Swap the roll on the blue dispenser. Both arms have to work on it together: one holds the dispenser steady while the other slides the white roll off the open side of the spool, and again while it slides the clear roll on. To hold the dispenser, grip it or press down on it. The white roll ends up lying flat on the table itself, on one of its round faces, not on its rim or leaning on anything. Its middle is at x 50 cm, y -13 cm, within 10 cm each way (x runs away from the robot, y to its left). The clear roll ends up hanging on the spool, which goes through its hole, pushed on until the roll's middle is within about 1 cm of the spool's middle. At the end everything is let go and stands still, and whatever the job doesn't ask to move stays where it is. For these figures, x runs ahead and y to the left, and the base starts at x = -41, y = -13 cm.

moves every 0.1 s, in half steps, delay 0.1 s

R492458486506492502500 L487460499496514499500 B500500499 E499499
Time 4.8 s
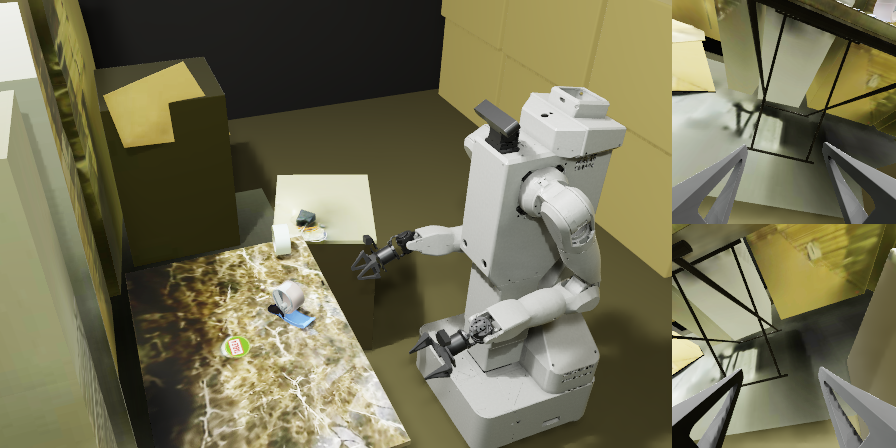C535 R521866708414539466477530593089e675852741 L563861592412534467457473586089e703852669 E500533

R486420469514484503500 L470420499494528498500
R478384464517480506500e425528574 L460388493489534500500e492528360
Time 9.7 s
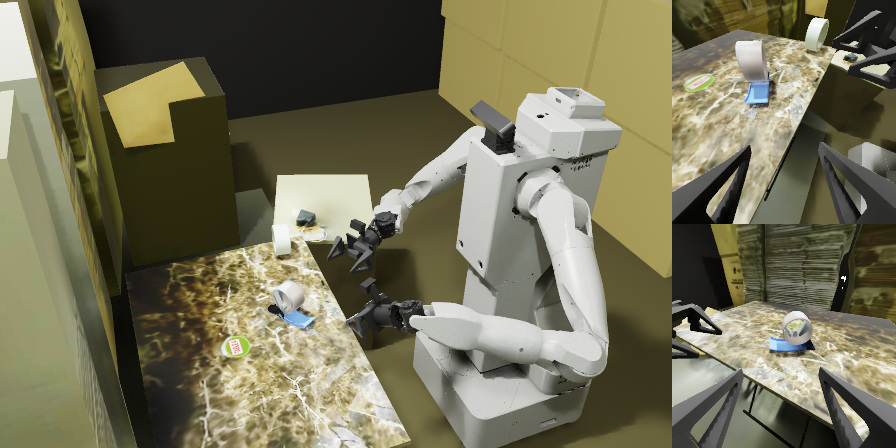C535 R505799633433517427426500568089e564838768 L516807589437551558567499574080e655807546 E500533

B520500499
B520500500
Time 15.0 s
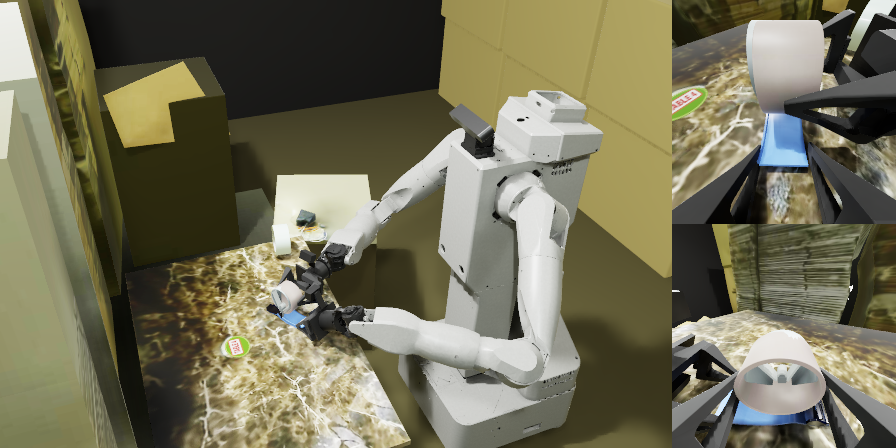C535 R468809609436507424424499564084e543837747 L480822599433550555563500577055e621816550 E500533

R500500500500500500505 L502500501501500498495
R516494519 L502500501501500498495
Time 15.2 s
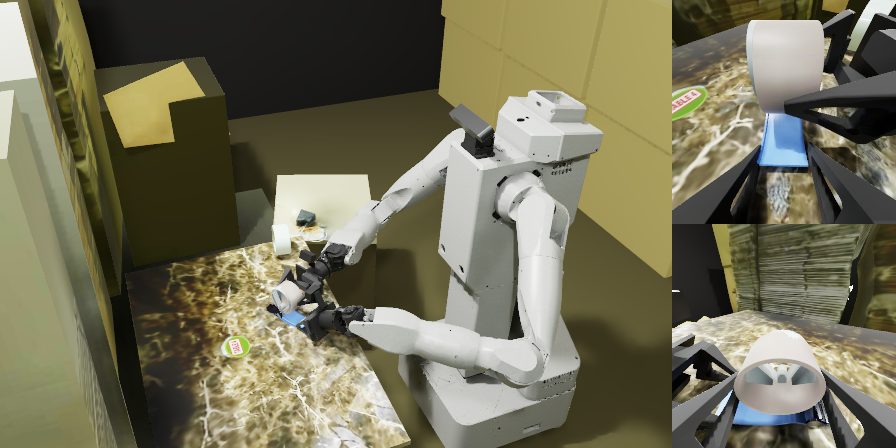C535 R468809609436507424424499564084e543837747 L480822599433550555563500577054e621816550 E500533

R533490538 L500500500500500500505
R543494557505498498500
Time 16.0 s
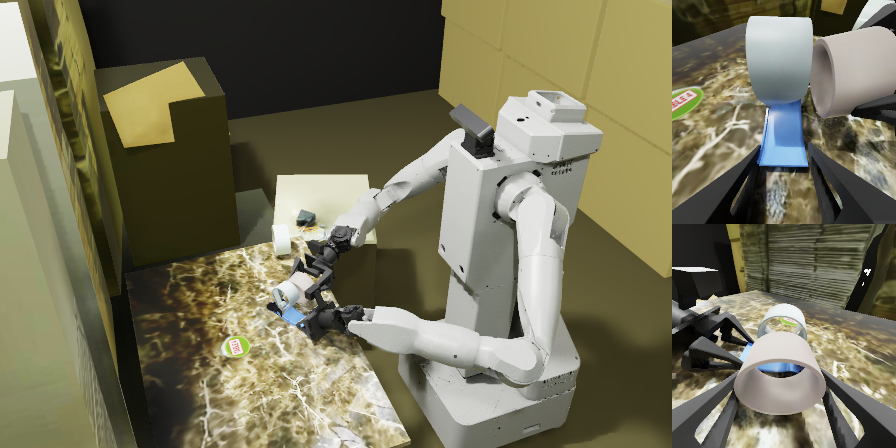C535 R476810623444525421418495557084e542832762 L479822600434550555564499577055e620815549 E500533

R453480538535486492500
R454482536535486492500
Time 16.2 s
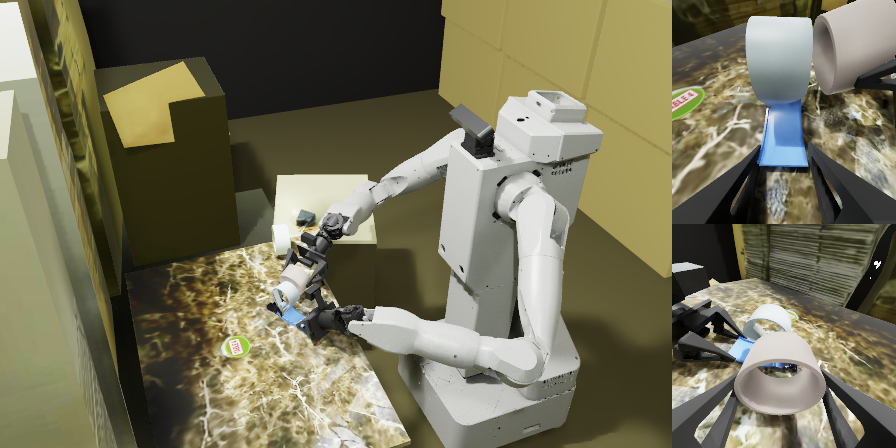C535 R473807627449536422415490551084e537826765 L480822600434551555564499577055e621814549 E500533

R450486537537488493500
R452484531537488493500e429388518
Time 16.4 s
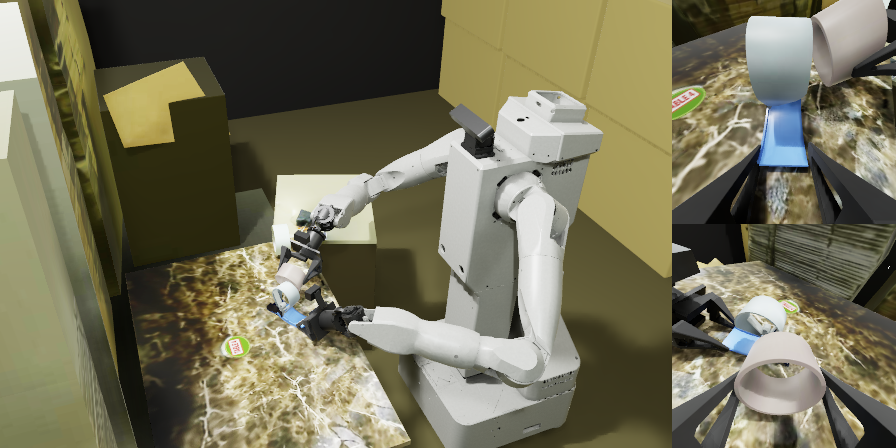C535 R470807630455547424411488545084e531818766 L480822600434551555564499577055e621814549 E500533

R453484523537488493500e427376511
R452486525540486490500e418342512 Le498488493
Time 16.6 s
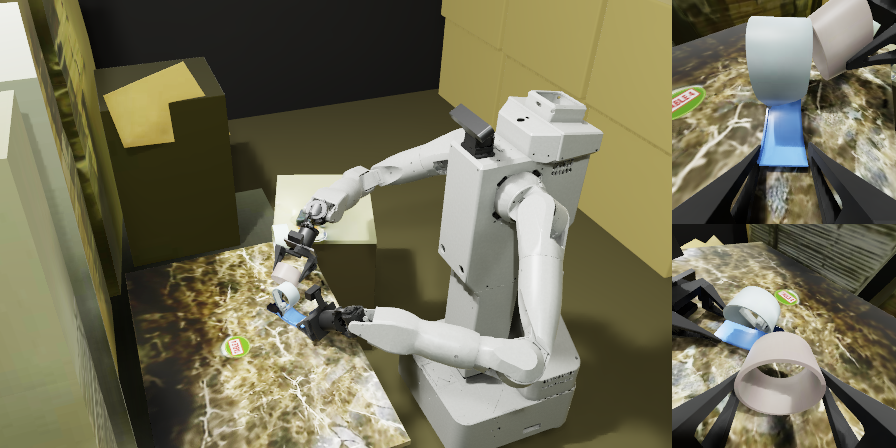C535 R467807631459556428409486540084e526811766 L480822600434551555564499577055e621814549 E500533

R444484524547484488500e411300505 Le499486491
R435484525553482486500e407262492
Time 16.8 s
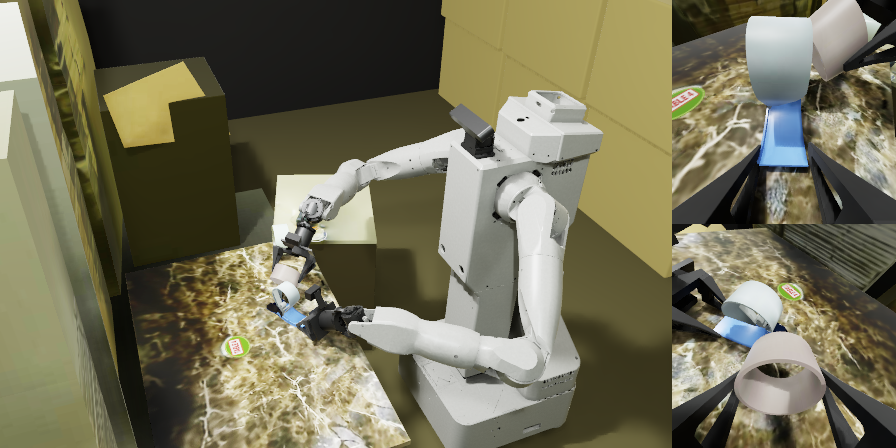C535 R466808631464563431407485534084e521803767 L480822600434550556564499577055e621813548 E500533

R429484522561480485500e406228471
R421484523568476483500e407200446
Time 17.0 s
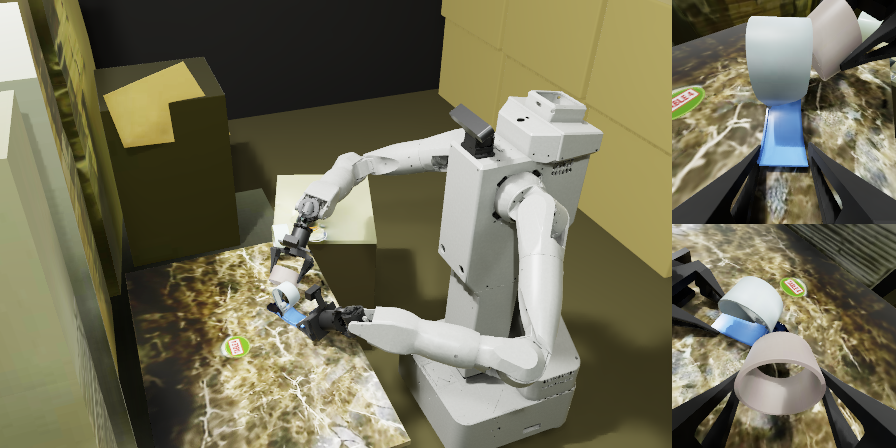C535 R465808630467566433406484531084e518797766 L480822600434551555564499577055e621813548 E500533

R412486522576474480500e412178417
R404486521586472477500e418166383
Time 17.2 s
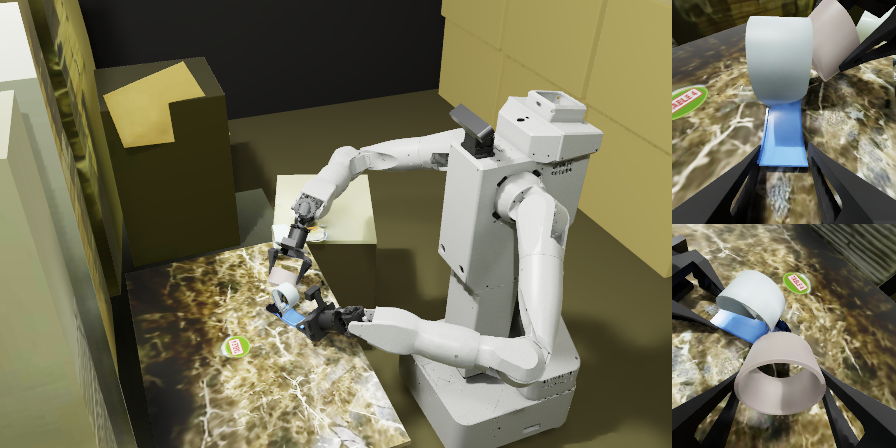C535 R464809629470571436405484527084e515790765 L479822599433551554563500578055e621813548 E500533

R394484520592470477500e427166348
R385478516601468476500e436174313
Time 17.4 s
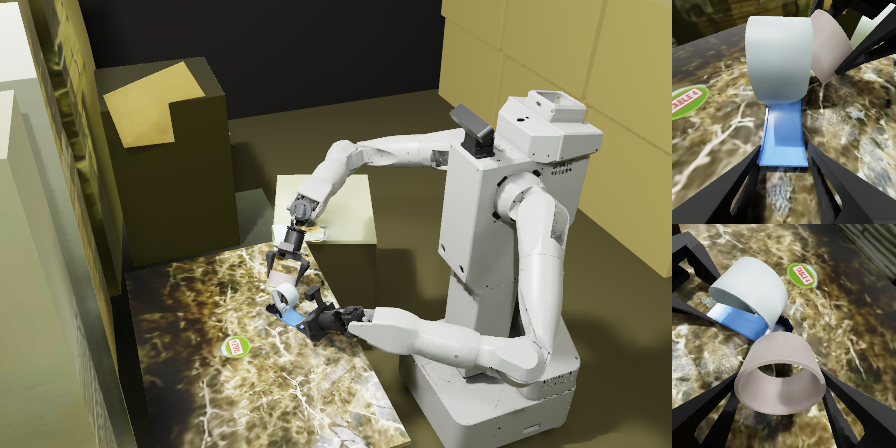C535 R464812628475576440403485522084e512784763 L479822599433551554563500578055e621813547 E500533

R373472520607468478500e448188283
R370458532598474484500e459224305
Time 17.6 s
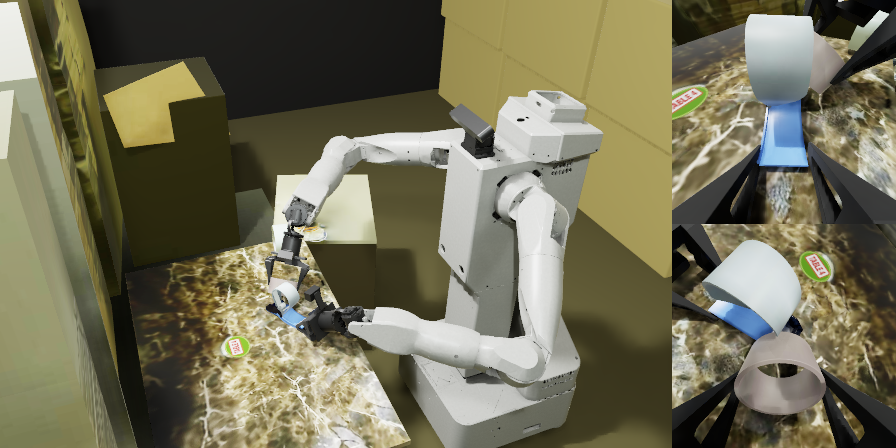C535 R464814626482581445402488515084e509777758 L479822599433551554563500578055e621812547 E500533

R373454542588482488500e469258328
R368452542592482490500e481280307 L500498504e498488493
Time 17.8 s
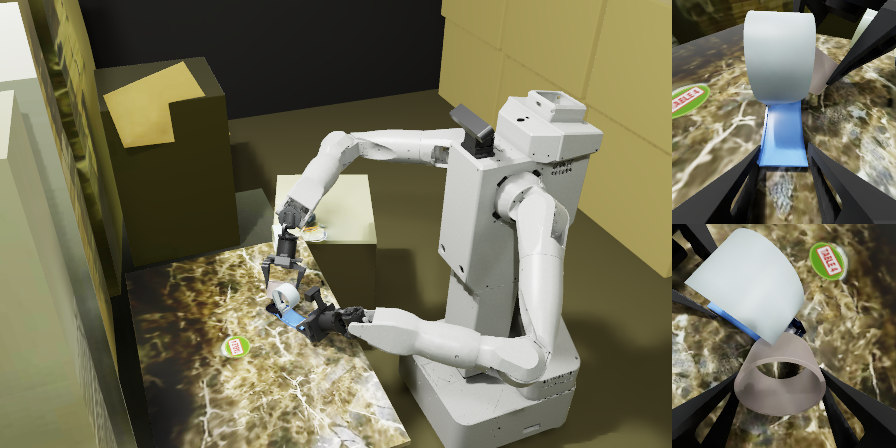C535 R463815624489587452401491507084e507769752 L479822598433551554563500578054e621812547 E500533

R375448547581488495500e490320334 L500498504e498488493
R377456541581488495500e499358316 L500496500
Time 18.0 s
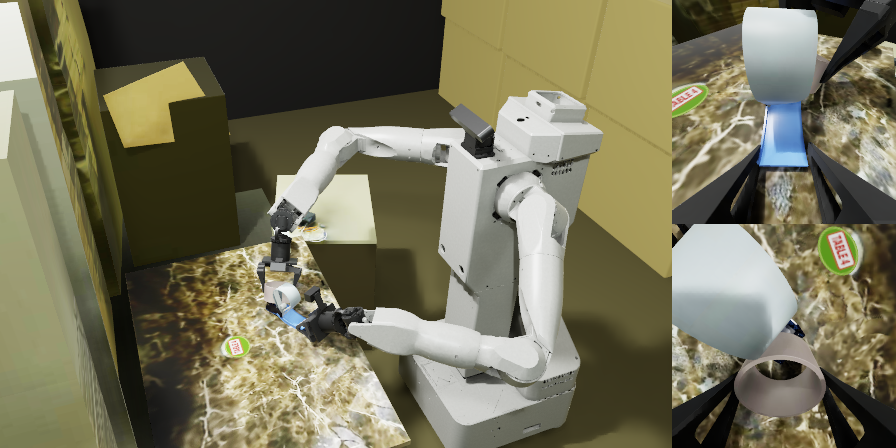C535 R460816623494592462400494500084e505761744 L479823599433551555563499578054e621812547 E500533

R388462530577486495500e509408309 L499496497
R417462516560490495500e512444340
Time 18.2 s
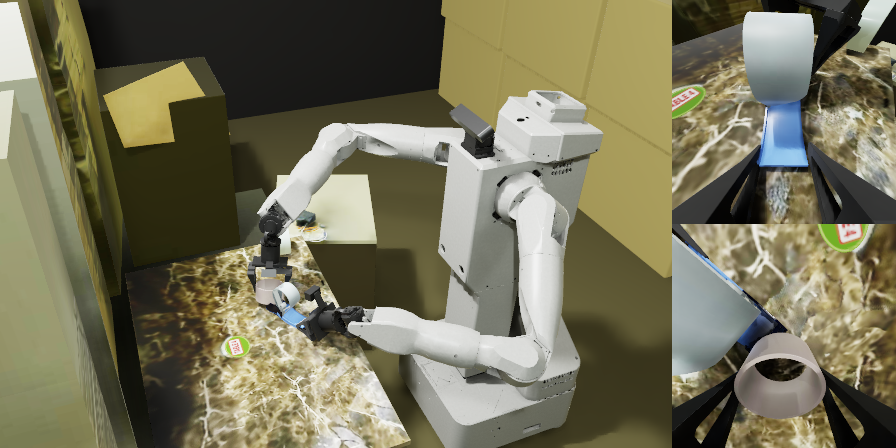C535 R453817626496597477400495496084e504754735 L480822599434551555564499577054e621811546 E500533

R445478505546492498500e512478374
R468494499530494499500e510504412
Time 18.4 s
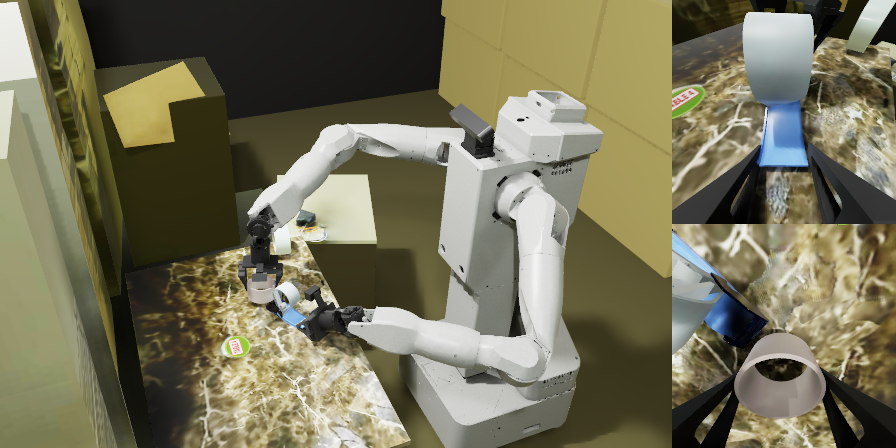C535 R447816628498600491400498493084e505751725 L480822599434551555564499577054e621811546 E500533

R486508492515496499500e506520451
R501522496505498498500
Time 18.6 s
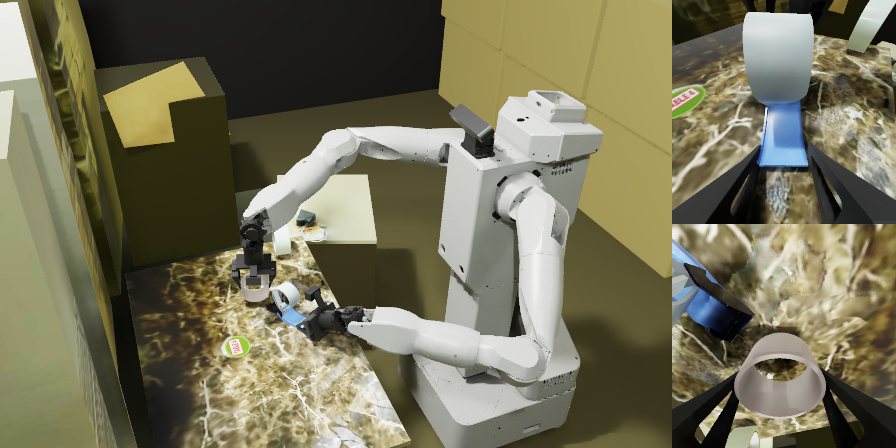C535 R444814627497600500400497491084e506751716 L480822599434551555564499577054e621811546 E500533

R499528504
R495524507503500499500
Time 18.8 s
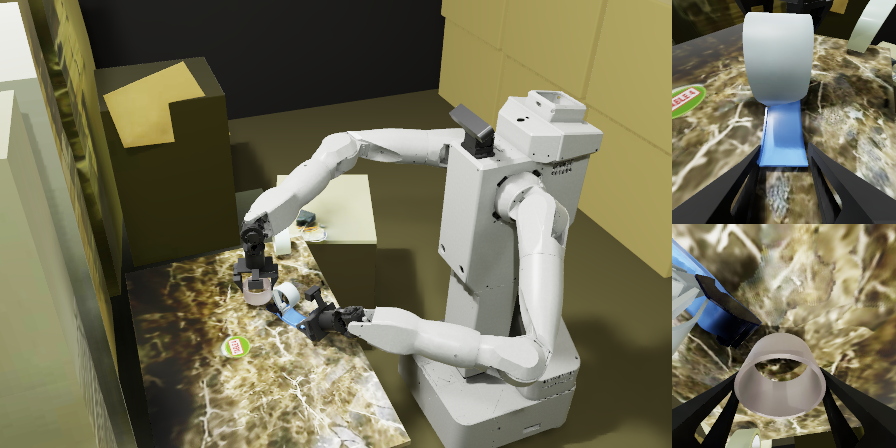C535 R445816626499600501401499490084e506752714 L480822599434551555563499577054e621811546 E500533

R494518504e500536494
R495516502504500500500e502542494
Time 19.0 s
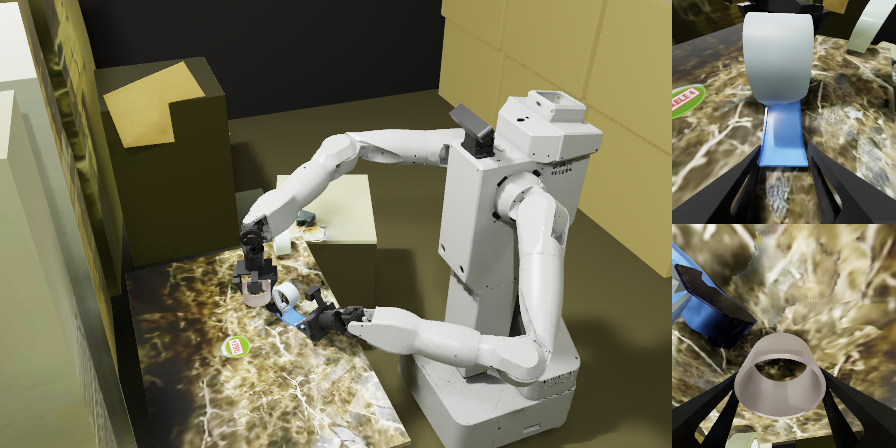C535 R444818627499600502401499490084e506754714 L480822599434551555563499577054e621811546 E500533

R504520501 Le500490494
R502518505 Le500490494
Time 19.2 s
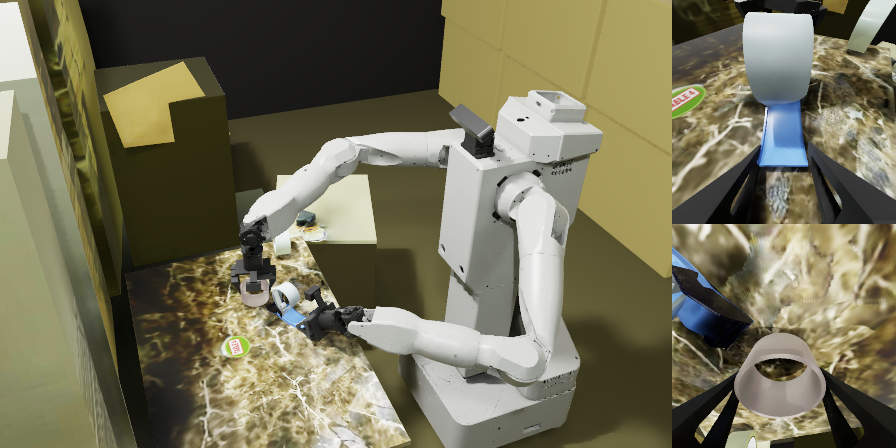C535 R444818627499600503401499489084e506757714 L479822599434551555563499577054e621811546 E500533

R499506502 L500498496
R499504502 L500502496
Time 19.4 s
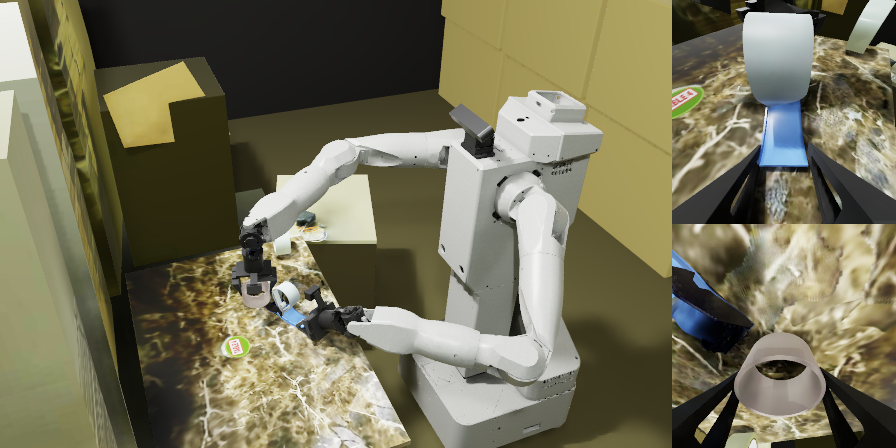C535 R444820627499600504401500489084e506758713 L479822600434551555564499577054e621810546 E500533

R499504502
R501504503
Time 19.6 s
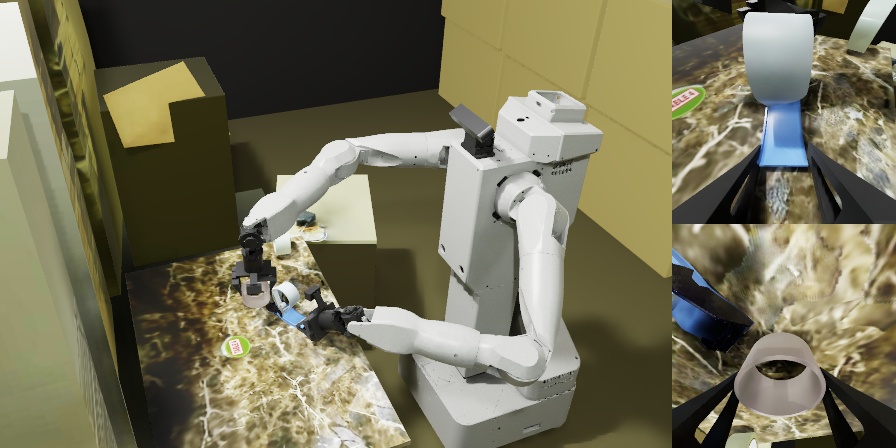C535 R444820627499600503401500490084e506758713 L479822599434551555563499577054e621810546 E500533

R499504502
R499504502
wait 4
R499502502500500500514
R500502500500500500507
R500500500500500500505
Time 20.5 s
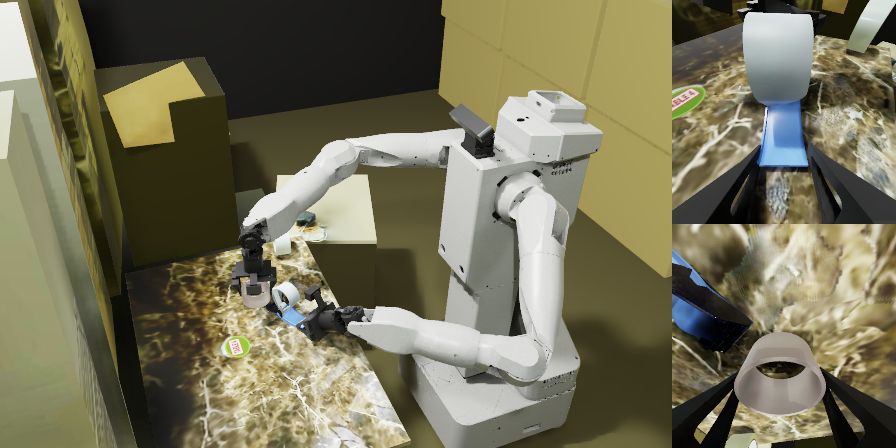C535 R444820627499600504401500490086e506759713 L479822599434551555564499577054e621810546 E500533

R498492499
R498466499e499500504
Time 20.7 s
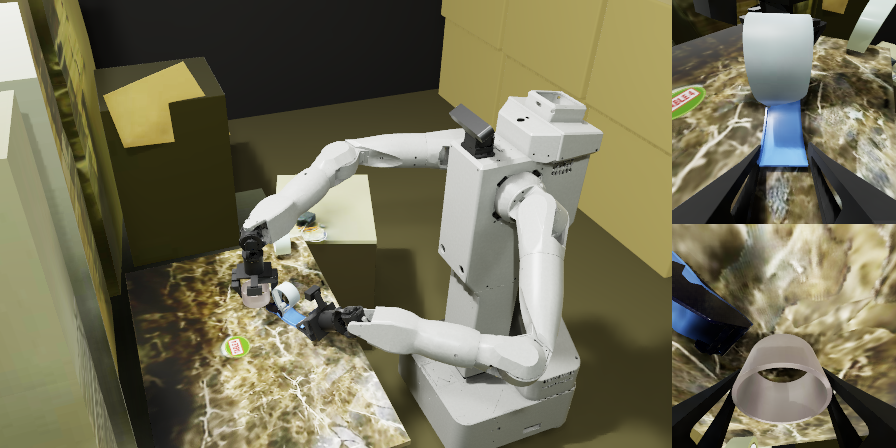C535 R444822627500600504401500490089e506760713 L479822599434551555564499577054e621810546 E500533

R499442497e499490504
R502432507
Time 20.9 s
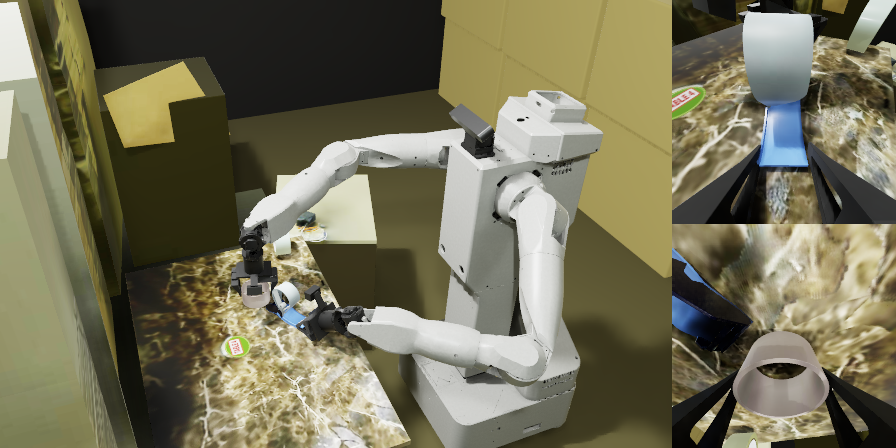C535 R444817627499600504401500489089e506759713 L479822599434551555564499577054e621810546 E500533

R502430522497500501500
R508430563497498501500
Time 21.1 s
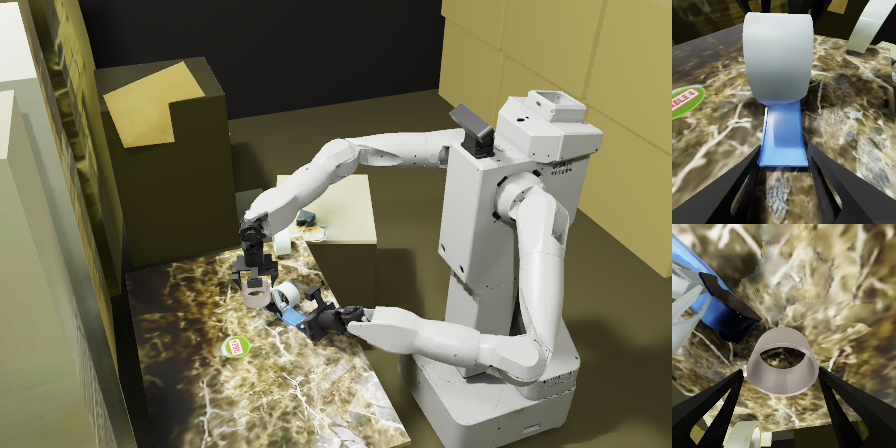C535 R445812627500600503401500489089e506757715 L479822599434551555564499577054e621810546 E500533

R515428596496496500500
R515438602
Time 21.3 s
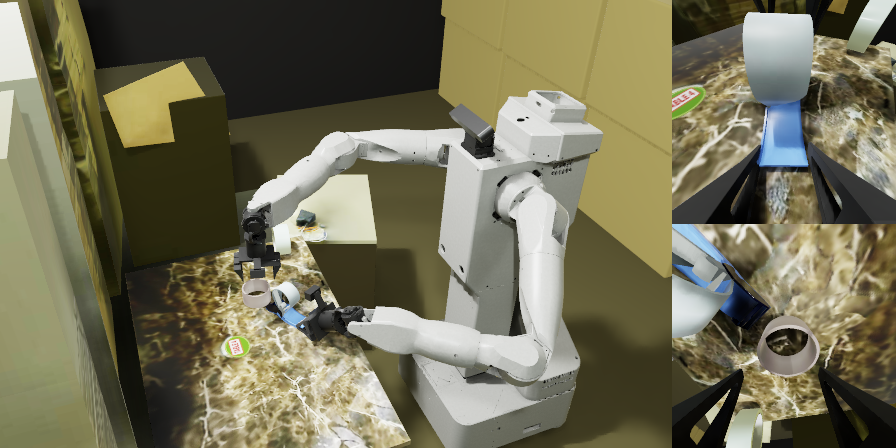C535 R447807631499600503401500487089e505753721 L480822599434551555564499577054e621810546 E500533

R512444597496498500500e498468611
R512450582
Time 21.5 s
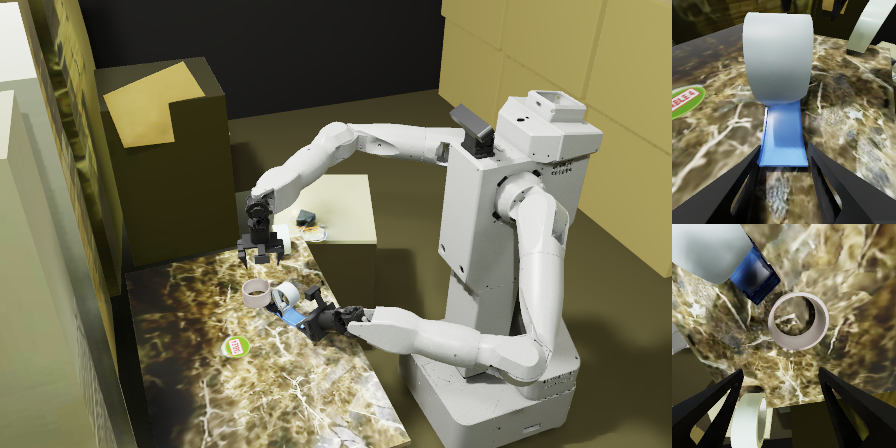C535 R449802641499600502401500486089e504750732 L480822599434551555564499577054e621810546 E500533

R509466550
R512472547498498499500
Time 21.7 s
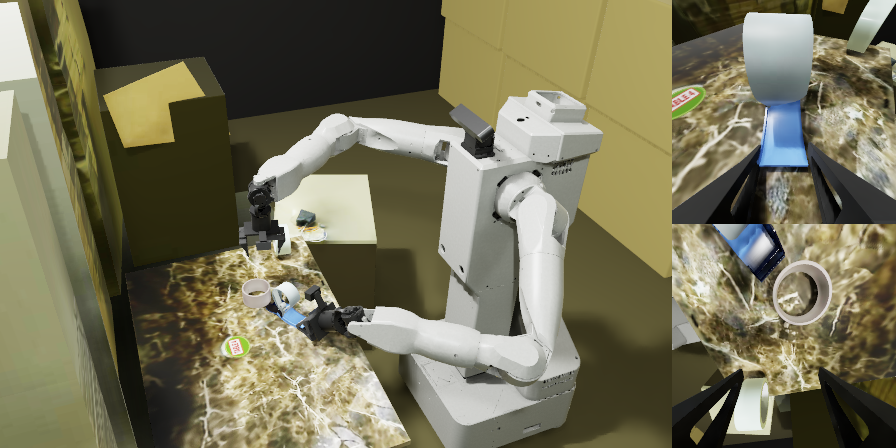C535 R449797649499600501401499486089e505748741 L479822599434551555564499577054e621810546 E500533

R518472554496494499500
R523470569496494499500
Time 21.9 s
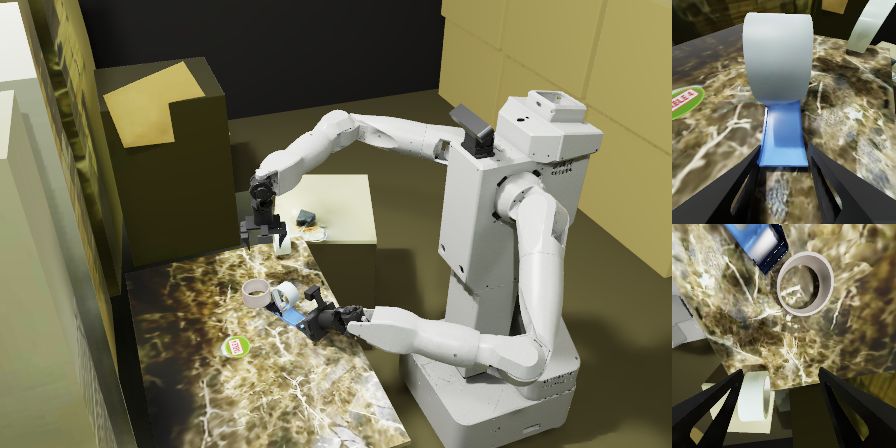C535 R451795652499600500401499484089e505747745 L479822600434551555564499577054e621810546 E500533

R506476558
R505478560496498500495
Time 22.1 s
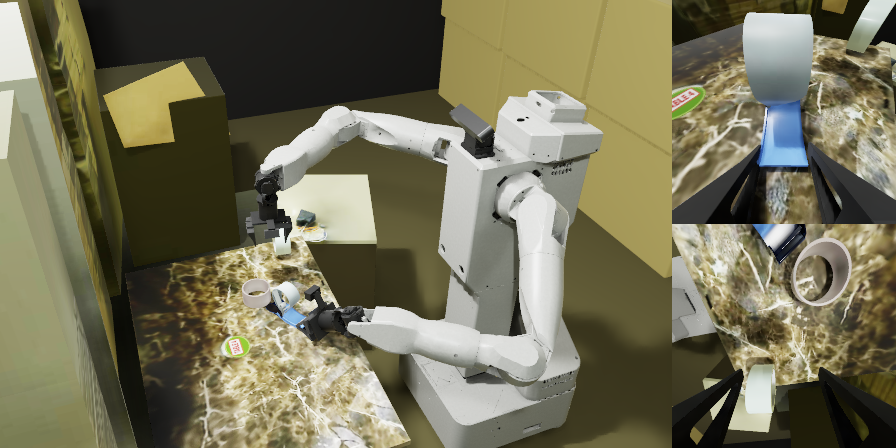C535 R454794658500600500402500482089e506746752 L479822600434551555564499577054e621810546 E500533

R514482563496496500495
R526484572496494499500e523488581
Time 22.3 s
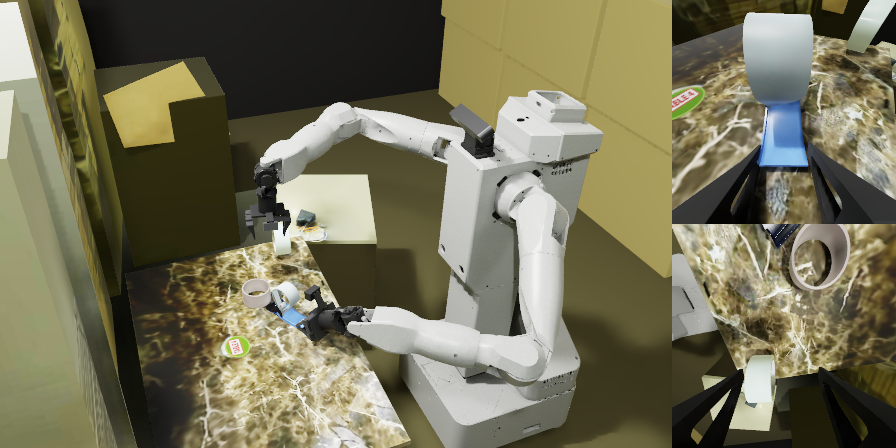C535 R454792663500600499402499482086e507746758 L479822600434551555564499577054e621810546 E500533

R511486560e520486561
R508482559496498500495
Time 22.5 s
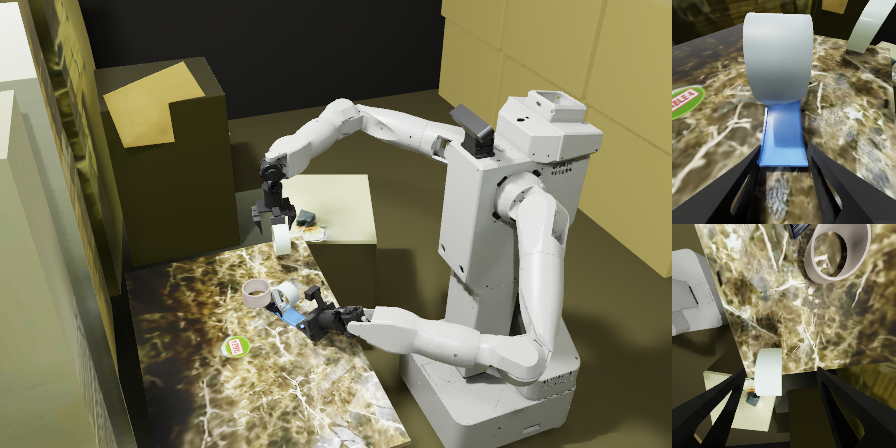C535 R457791669501600497402501479084e509745764 L479822600434551555564499577054e621810546 E500533

R510486559495496502495
R519492556496494500500
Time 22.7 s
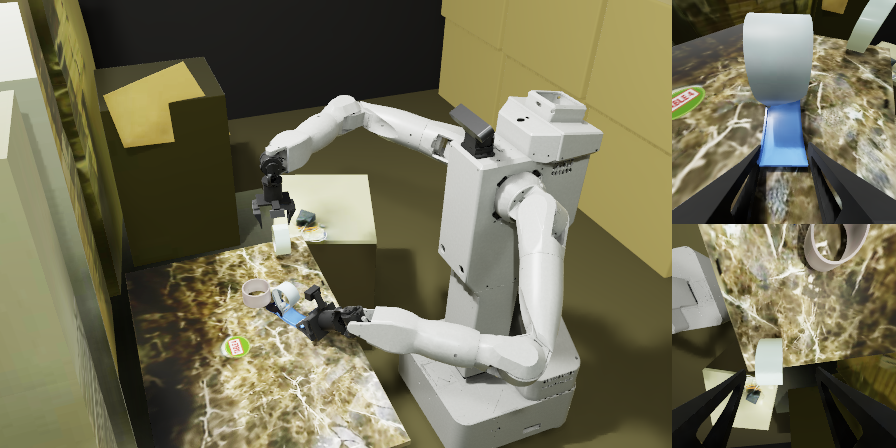C535 R457790674500600496402500479081e511744769 L479822600434551555564499577054e621810546 E500533

R512492554
R507492537498498499500
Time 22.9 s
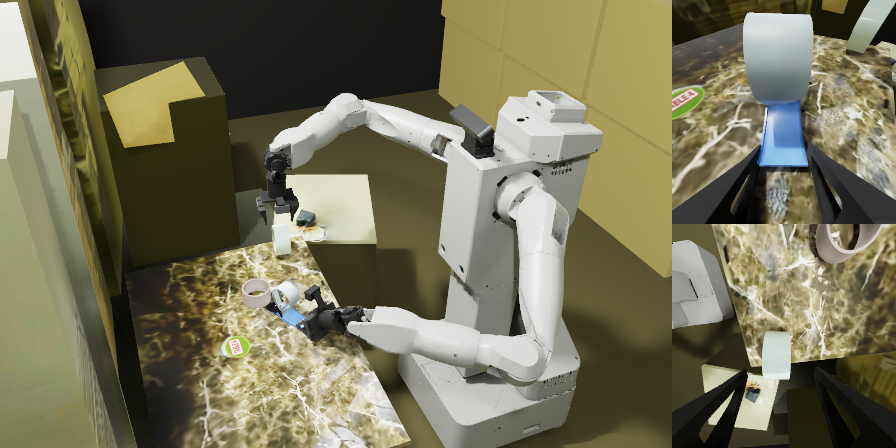C535 R459790680501600496403500477079e513745775 L479822600434551555564499577054e621810546 E500533

R504500523
R505510515
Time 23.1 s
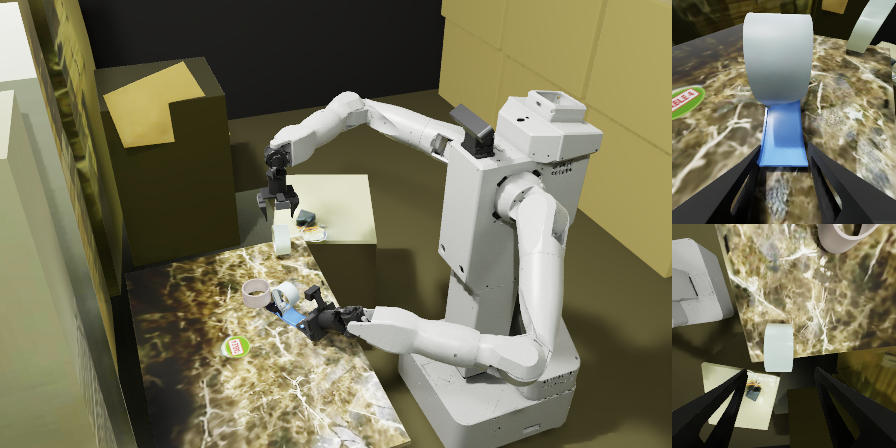C535 R459790683501600495403499477079e514745778 L479822600434551555564499577054e621810546 E500533

R507514511498498499500
R507514511
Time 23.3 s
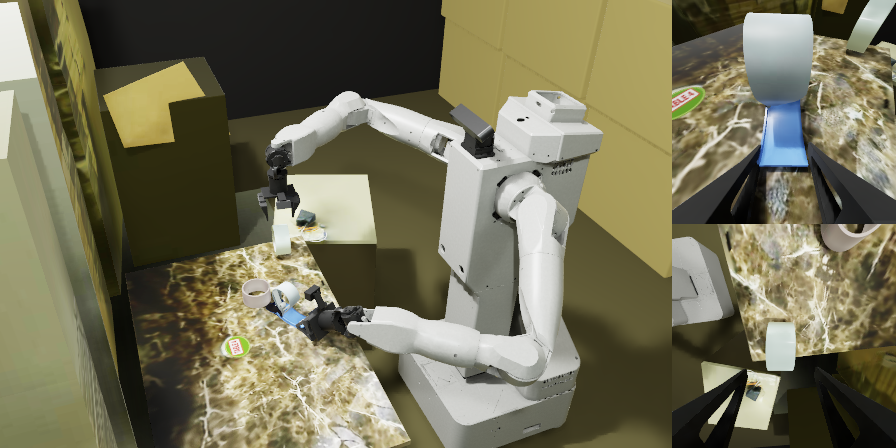C535 R460791684501600495403499476079e515746779 L479822600434551555564499577054e621810546 E500533

R503514514
R502512511
